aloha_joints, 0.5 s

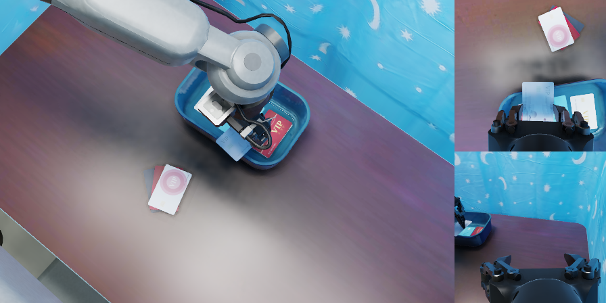R joints 43 -61 -106 137 41 -19 -17, 295 -335 228, 78 22 -59, 27 -96 0, 89. L joints -19 -73 77 -83 21 -24 67, 459 -2 107, 1 0 -100, 9 100 0, 53. Camera 166 -211 1092, 24 20 -95, 64 -77 0
[-0.335, -1.276, 1.351, -1.456, 0.367, -0.427, 1.162, 0.59, 0.748, -1.061, -1.847, 2.398, 0.724, -0.335, -0.305, 1.00]

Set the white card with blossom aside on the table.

[-0.304, -1.344, 1.355, -1.559, 0.356, -0.283, 1.214, 0.56, 0.748, -1.061, -1.847, 2.398, 0.724, -0.335, -0.305, 1.00]
